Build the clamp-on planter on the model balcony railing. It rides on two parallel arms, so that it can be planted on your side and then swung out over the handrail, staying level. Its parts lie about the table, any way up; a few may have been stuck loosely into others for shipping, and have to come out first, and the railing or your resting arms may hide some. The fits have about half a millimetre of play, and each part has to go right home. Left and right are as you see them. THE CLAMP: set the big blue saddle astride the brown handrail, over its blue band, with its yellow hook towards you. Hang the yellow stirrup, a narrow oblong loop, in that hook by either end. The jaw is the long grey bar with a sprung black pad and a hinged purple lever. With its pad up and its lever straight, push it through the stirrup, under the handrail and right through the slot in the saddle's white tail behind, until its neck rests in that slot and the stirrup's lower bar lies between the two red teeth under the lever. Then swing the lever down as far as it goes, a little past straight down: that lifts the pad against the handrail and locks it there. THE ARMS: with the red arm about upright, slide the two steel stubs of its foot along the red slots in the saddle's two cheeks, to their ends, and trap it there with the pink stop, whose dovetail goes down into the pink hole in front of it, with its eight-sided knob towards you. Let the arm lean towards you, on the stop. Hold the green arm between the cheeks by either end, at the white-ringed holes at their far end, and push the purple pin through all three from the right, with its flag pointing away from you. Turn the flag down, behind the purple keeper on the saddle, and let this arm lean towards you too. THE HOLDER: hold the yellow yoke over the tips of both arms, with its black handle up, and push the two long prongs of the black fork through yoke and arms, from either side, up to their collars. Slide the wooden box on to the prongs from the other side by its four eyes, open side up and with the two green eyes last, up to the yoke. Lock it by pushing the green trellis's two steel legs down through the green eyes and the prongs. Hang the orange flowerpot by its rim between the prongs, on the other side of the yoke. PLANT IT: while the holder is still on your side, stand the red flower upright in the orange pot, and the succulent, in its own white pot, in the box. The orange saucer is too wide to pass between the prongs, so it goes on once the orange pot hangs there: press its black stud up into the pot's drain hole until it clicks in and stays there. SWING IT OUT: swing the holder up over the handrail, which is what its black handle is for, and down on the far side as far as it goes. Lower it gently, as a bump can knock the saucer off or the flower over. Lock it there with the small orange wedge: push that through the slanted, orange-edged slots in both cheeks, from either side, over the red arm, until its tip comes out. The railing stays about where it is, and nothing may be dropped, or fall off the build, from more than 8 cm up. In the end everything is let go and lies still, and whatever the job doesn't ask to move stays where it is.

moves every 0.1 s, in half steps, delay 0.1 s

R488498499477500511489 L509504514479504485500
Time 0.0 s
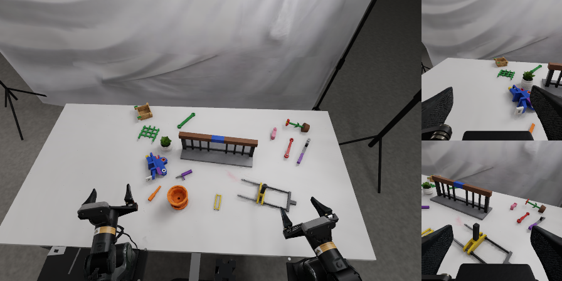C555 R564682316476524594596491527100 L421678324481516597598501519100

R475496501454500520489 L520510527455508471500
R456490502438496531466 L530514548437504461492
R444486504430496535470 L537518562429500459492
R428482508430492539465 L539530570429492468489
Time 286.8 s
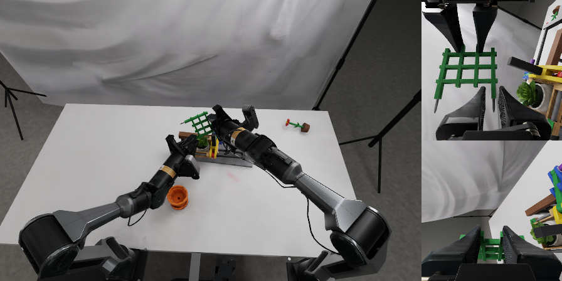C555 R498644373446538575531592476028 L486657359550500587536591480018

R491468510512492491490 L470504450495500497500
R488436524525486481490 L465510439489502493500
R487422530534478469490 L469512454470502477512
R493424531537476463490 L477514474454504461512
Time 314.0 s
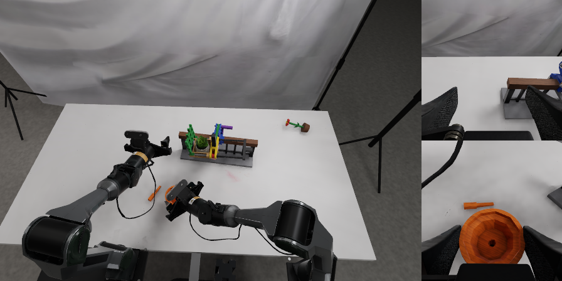C555 R463709332442563551566499575078 L450678374517541590599490486088

R493482496
R493482496
R493482496
R492486498
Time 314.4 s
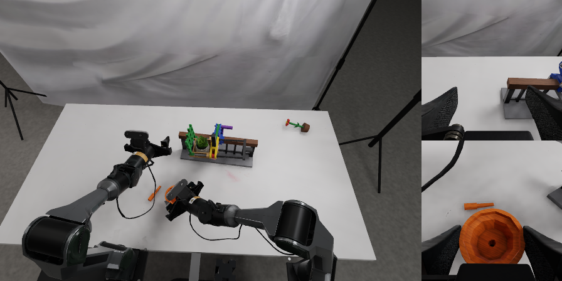C555 R463708332441563551566500575078 L450678374517541590599490486088

R494490499
R498496500
hold
hold
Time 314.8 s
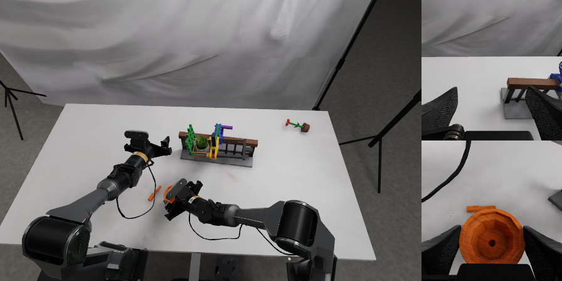C555 R462706331440562551565501576078 L450678374517541590599490486088

hold
hold
R518498504500500502490
R536496506499502506490
R554496508496502509490 L505534489495510513500
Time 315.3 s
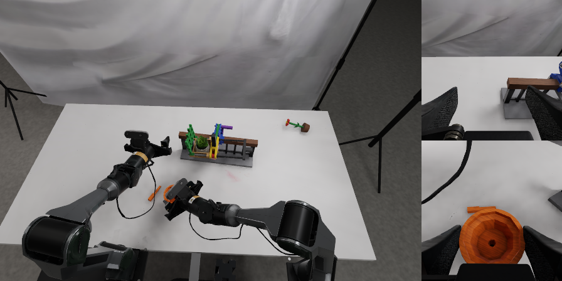C555 R463705331439562550565502576078 L450678374517541590599490486088

R561498510495502511490 L512568476492522527500
R570498510495502513490 L532590450492538533500
R573496511496504516490 L548592431497550532500
R579490514496504518490 L568576415503560523500
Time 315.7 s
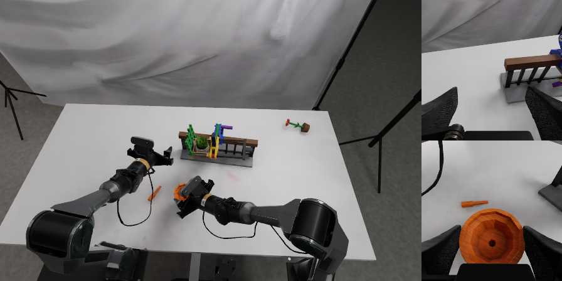C555 R473705332437560549566508575078 L452688369523547585596502473088

R583486515498504520490 L580560408505564513500
R587484516497502522490 L590548401505568505500
R585486513497502524490 L594542400502570500500
R573488511495502521490 L597538399498572498500
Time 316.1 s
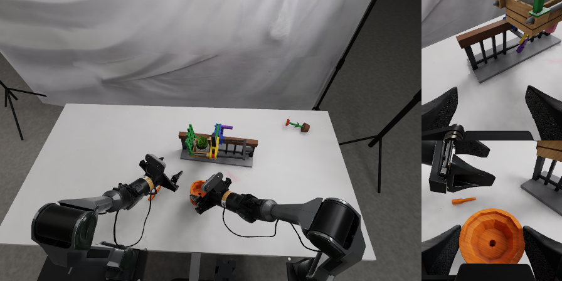C555 R488702335433555549567516573078 L464699354548549573579511440088

R562488506496502518490 L599536397495574497500
R534490502499500512490 L591532406491568496500
R515492499500498508490 L585530415489562493500
R502496498 L568524435489550493500
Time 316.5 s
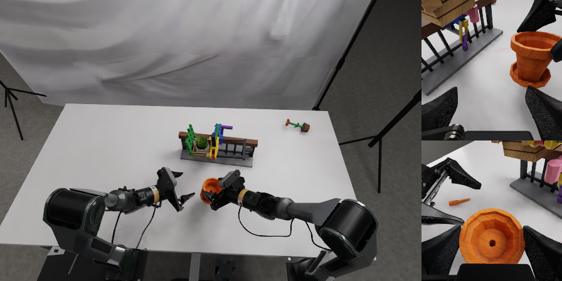C555 R497701336430551549566523571078 L478706338572551547550508414088

L556516453491540494500
L536506475495524495500
L521500490497512495500
L511496498
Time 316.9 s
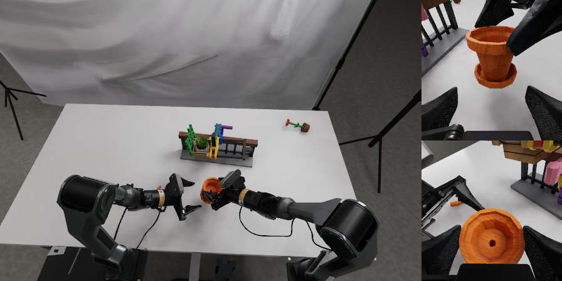C555 R497700336429550549565523572078 L485709331581551529532502405088

L508494502
L505494503
L505494503
L506496501
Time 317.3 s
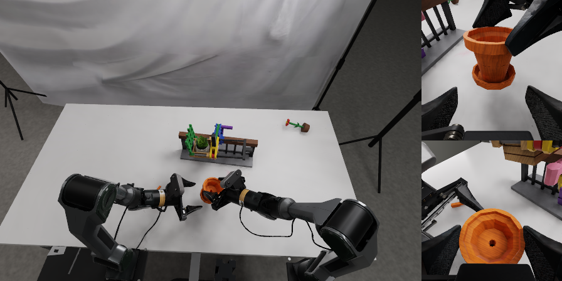C555 R497700336428549549565524572078 L486709331582551528531501405088

L504498501
hold
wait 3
L520510504500500502500
L533516508501502504500
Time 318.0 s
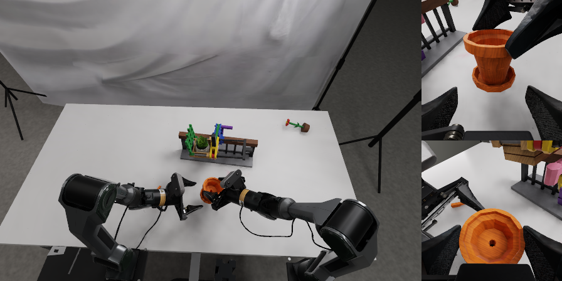C555 R497700336428549549565524572078 L487709331582550527530501405088

L534518512
L526520514503498507500
L522520513501498506500
L518520512
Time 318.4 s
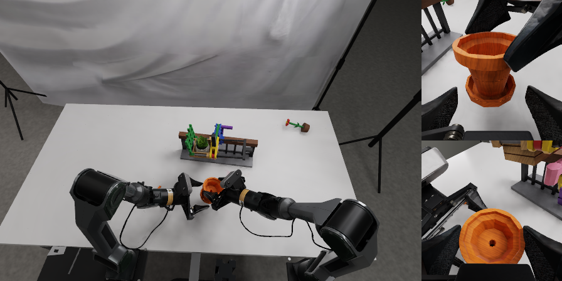C555 R497700336428549549565524572078 L493711332582551525529501404088

L510516510
L506514508
L508512508
L510512509
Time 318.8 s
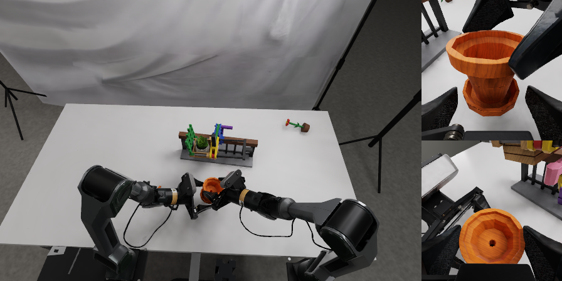C555 R497700336428549549565524572078 L495713333582552525529500404088

L510512509
L508512508
L505510507
L499506506
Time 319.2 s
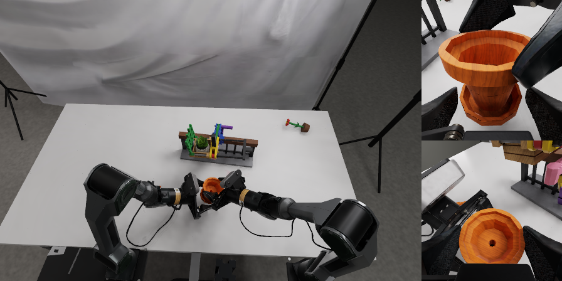C555 R497700336428549549565524572078 L498714333582552525529500404088

L497504505
L497504503
L497504505
L495504503
L495504503
L497504503
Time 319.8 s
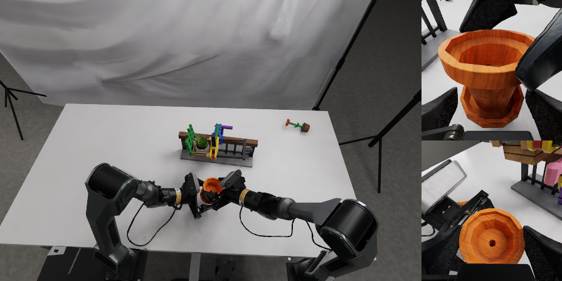C555 R497700336428549549565524572078 L498715334581552526530501404088

L498502502
hold
hold
hold
L500500500500500500468
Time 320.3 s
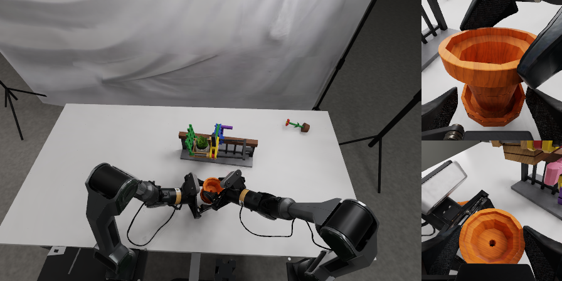C555 R497700336428549549565524572078 L498715334581553526530502405088

L500500500500500500468
L500500500500500500482
L500500498500500498487
L500498498500500498488
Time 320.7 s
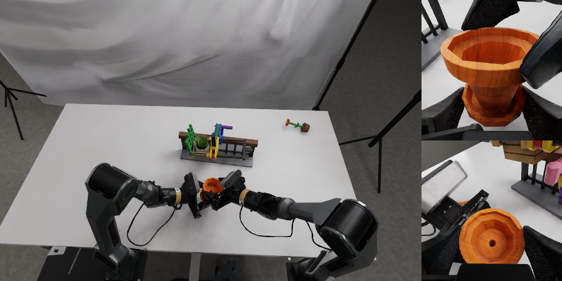C555 R497700336428549549565524572078 L497715334581553526530502405070

L500498498500500500488
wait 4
R502494500
R502488500
R502488500
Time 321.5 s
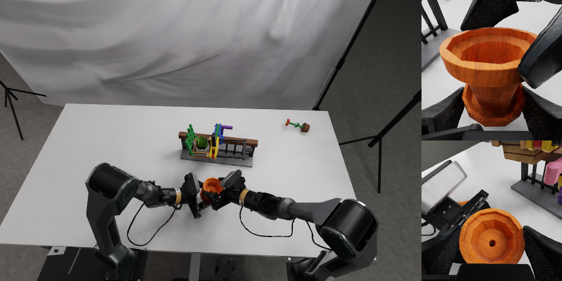C555 R497700336428549549565524572078 L498715334581553526530502405070

R504482501
R506478501
R503480503
R503478503 L498504502
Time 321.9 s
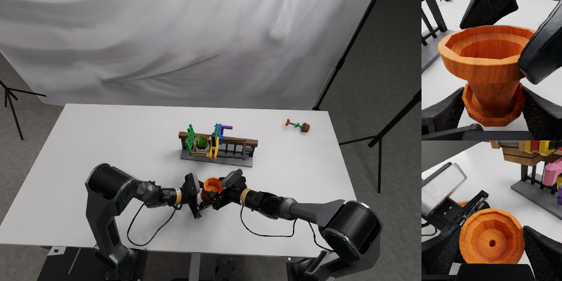C555 R498699336428550548565525572078 L498715334581552526529503404070

R503478503 L498502502
R503480503
R503478503
R505476503
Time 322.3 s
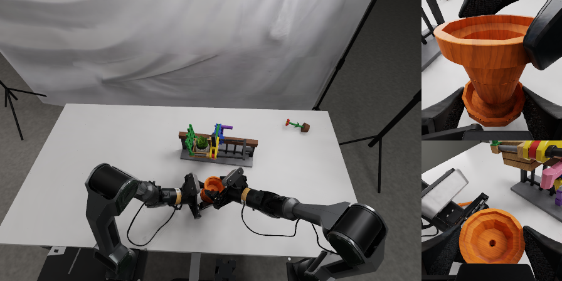C555 R498697336428550548565525572078 L498715334581553526529502404070

R505478505
R505478505
R507476506
R507478504
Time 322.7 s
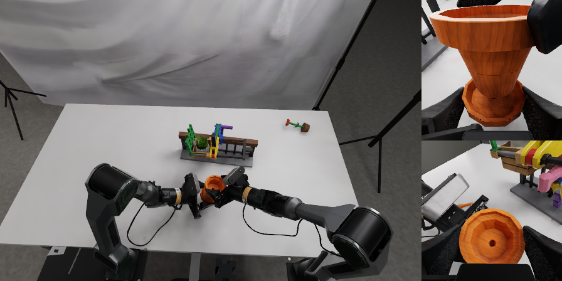C555 R499695336428550548565525572078 L498715334581553526529502404070

R505482503
R503486505
R501488504
R501488504
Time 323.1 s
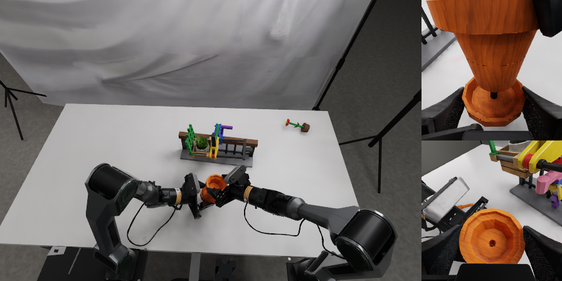C555 R500694336428550548565525572078 L498715334581553526529502404070

R501488504
R501488504
R501492504
R500496502
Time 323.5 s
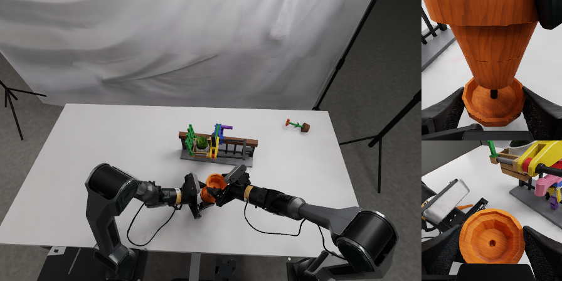C555 R500693337428549549565524572078 L498715334581553526529502404070

hold
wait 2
R515460497513504495490
R530422494527508490490
R561400502527518480490 L519494508502484492490
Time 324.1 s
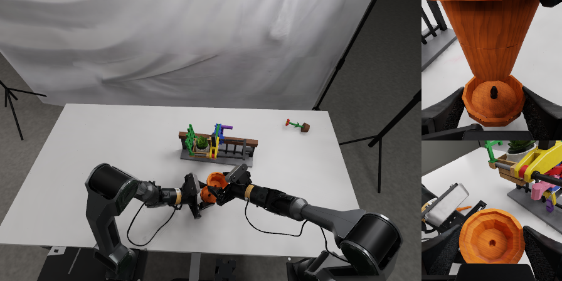C555 R502689337429548552567520572078 L498715334581553526529502404070

R582402508521526470490 L540490515501466486490
R596422511500528463490 L561482530508456483490
R600442510483528459490 L570476543516452483490
R587450497467510456490 L572464555520450482490
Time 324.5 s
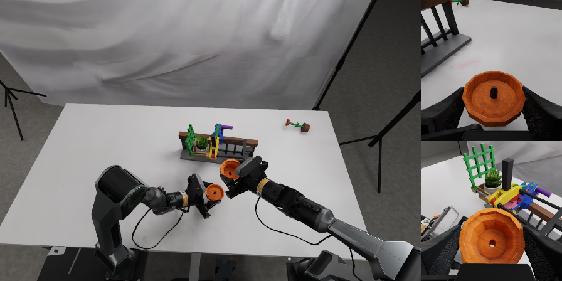C555 R514672340445551566578502563078 L504714336578548541546500411070

R573450488456498457490 L576450562525448479490
R537444500464472467490 L566438560524442477490
R509440516475452476490 L557434554522440476490
R473462555490440491490 L535442545517434479490
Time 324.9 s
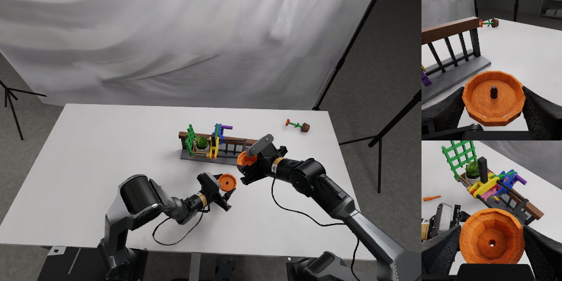C555 R526660341457572555577497564078 L516708344566534567570503429070

R448480585501436504490 L518450537511430480490
R442510604508448518490 L497474522500430490490
R442528610509460525490 L484494509491428496490
R458544585505476522490 L477520495481438504490
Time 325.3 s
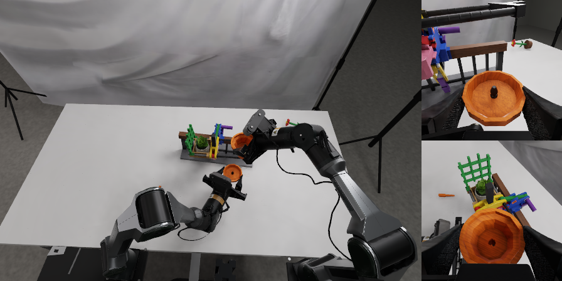C555 R520656355441570539554498584078 L520701350538525589592498461070

R471548563504488517490 L477538483475448509490
R484552535504496511490 L487530485484470509490
R490558518501500506490 L498516489490488506490
R494546509 L505502495
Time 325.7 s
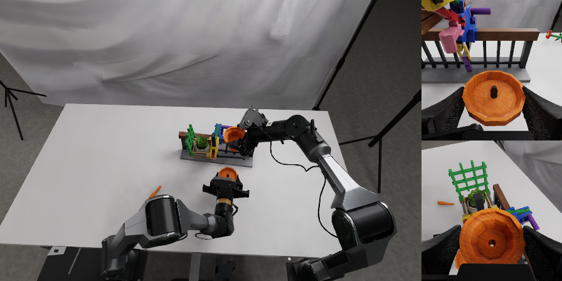C555 R515663364432564536547500588078 L516706348511535593599499489070

R497532505 L509496496
R497518503 L511496496
R497514503 L513496497
R497514503 L511496496
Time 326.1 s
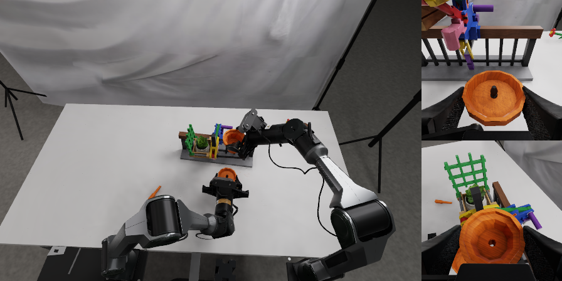C555 R515666364432563536547500588078 L515706348510536593599499490070

R498514502 L509498496
R498512502 L505500497
R500508502
R500504502
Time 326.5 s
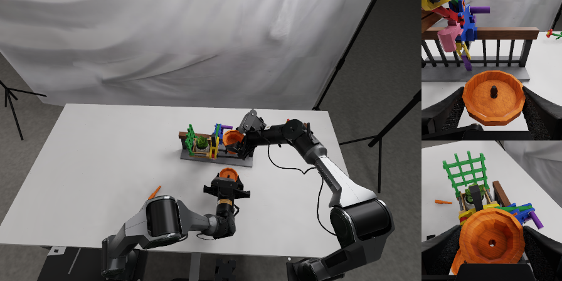C555 R515667364431563536547501588078 L517705348511536593599499489070

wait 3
R498506500
R496512499
R496514499
R494516499
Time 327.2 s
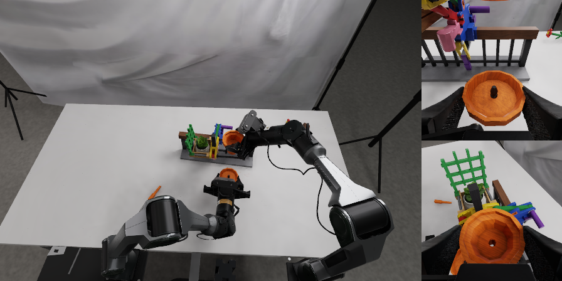C555 R515669365431563536548501588078 L517705348511536593599499489070

R492516498
R493514496
R493514496
R491516496
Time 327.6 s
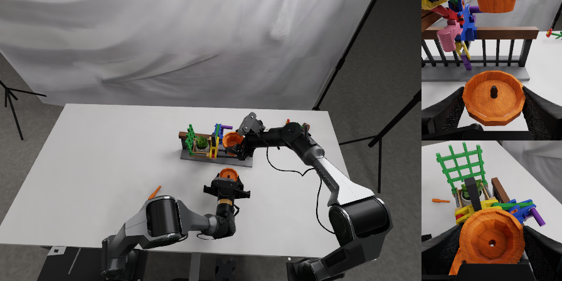C555 R515671365432563537548501588078 L517705348511536593599499489070

R491514496
R491516496
R493516496
R493516496
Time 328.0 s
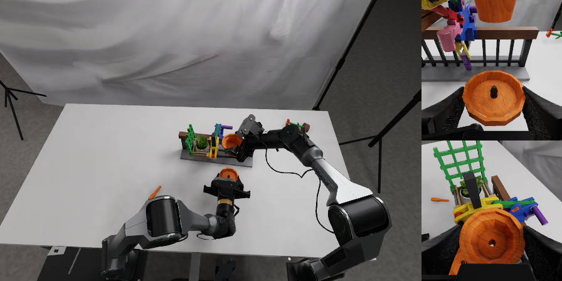C555 R515674365432563537548501588078 L517705348511536593599499489070

R493516496
R493516496
R493512496
R493512494
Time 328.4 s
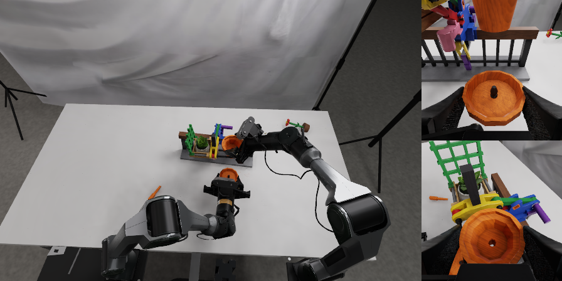C555 R515676365432563537548501588078 L517705348511536593599499489070

R495512495
R495514497
R495516497
R495510497
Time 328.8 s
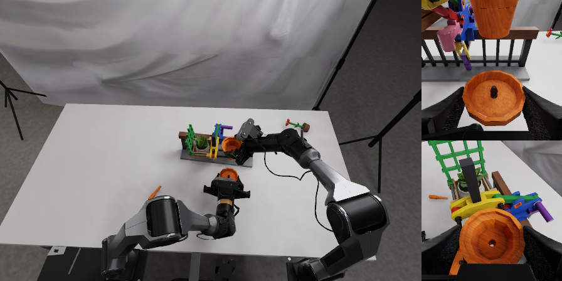C555 R515678365432563536548501588078 L517705348511536593599499489070

R495506497
R495504497
R495504497
R495502497
R495504497
R497502497
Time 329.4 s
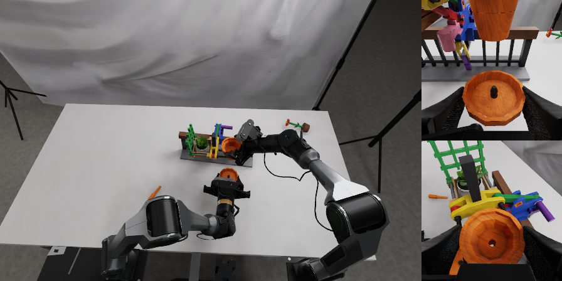C555 R514679365431563537548501588078 L517705348511536593599499489070

R497502497
hold
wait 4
R500500500500500500514
R500500500500500500514
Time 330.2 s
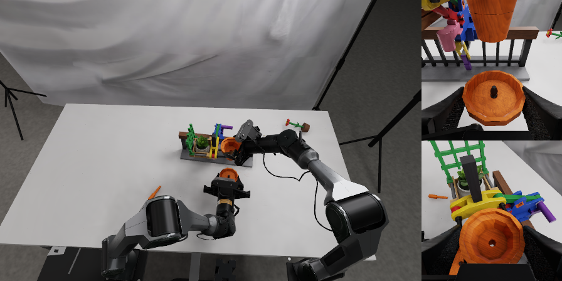C555 R514679365431563536548501588079 L517705348511536593599499489070

R500500500500500500510
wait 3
R516488491
R531474482
R550456487503502497500
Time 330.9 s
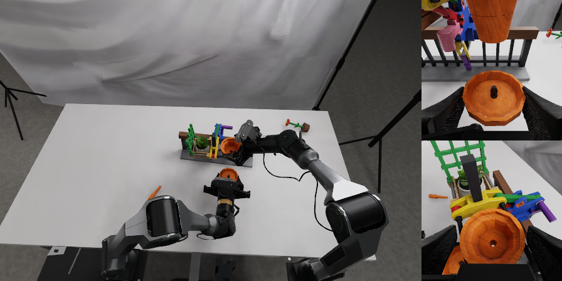C555 R515679364432563536548501588090 L517705348511536593599499489070

R565438494508502492500
R581430531517508479491
R594422566526514467491
R608442592521522453472
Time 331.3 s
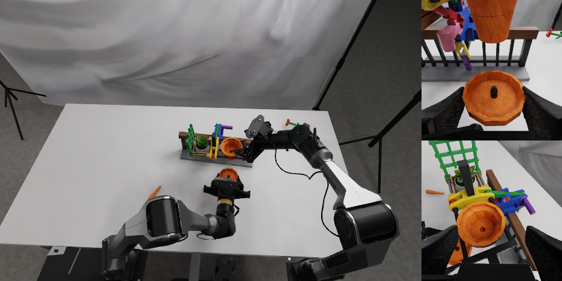C555 R524671366437566541549494587084 L517705348511536593599499489070

R618466605512526447476
R622514606496530444467
R623548600488534444478
R621572591484536443486
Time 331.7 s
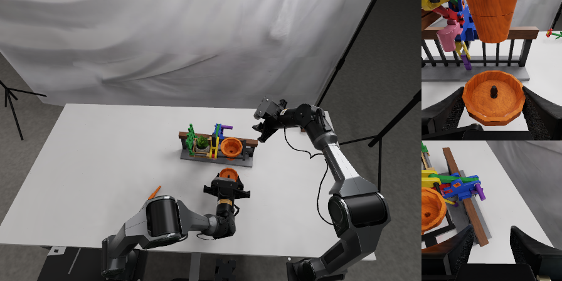C555 R542668384463577552555473579043 L517705348511536593599499489070

R620584585484538445495
R618588578486536445500
R615590573490534446500
R611590570494530445500
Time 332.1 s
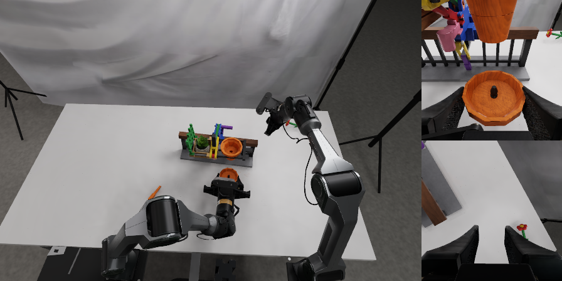C555 R560684398498588547559463572034 L517705348511536593599499489070

R612590568498526444500
R610586568503518443500
R608586568505512442500
R596576567508504446500
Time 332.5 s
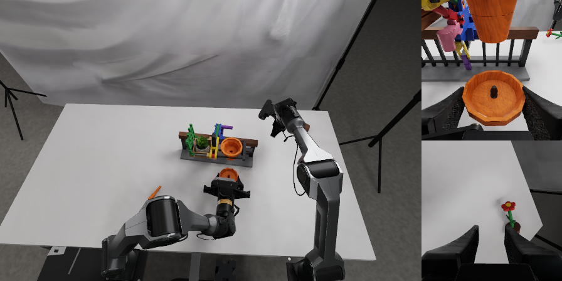C555 R578703408531586542554448567034 L517705348511536593599499489070

R587568567511498451500
R569548557511494461500
R557532548511492470500
R538506533510494482500
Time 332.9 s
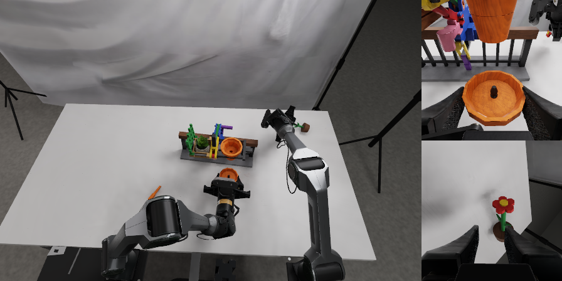C555 R591718416550575543537436567034 L517705348511536593599499489070

R522490521509496490500
R513480515507498495500
R509480512507500497500
R510482510507500497500
